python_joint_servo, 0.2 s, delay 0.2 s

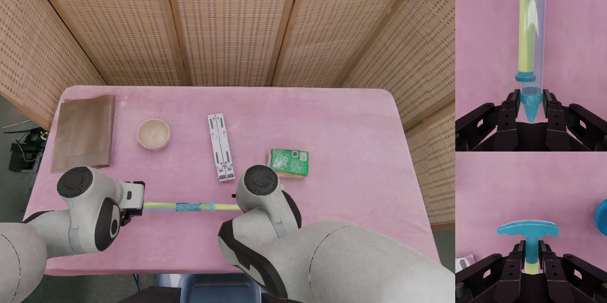R joints 17 8 8 -153 -3 160 71, 375 -66 66, -1 0 -100, -100 -4 1, 17. L joints 2 1 7 -164 -1 165 50, 351 306 65, 0 0 -100, -100 -8 0, 30. Camera 240 1 877, 37 1 -93, 6 -100 2
right.servo_j([0.303, 0.135, 0.142, -2.665, -0.057, 2.793, 1.236])
right.gripper.move(0.017)
left.servo_j([0.033, 0.014, 0.128, -2.862, -0.012, 2.875, 0.877])
left.gripper.move(0.030)

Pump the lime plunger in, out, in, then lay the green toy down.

right.servo_j([0.200, 0.084, 0.088, -2.742, -0.028, 2.822, 1.054])
right.gripper.move(0.000)
left.servo_j([0.041, 0.012, 0.130, -2.865, -0.010, 2.877, 0.885])
left.gripper.move(0.000)
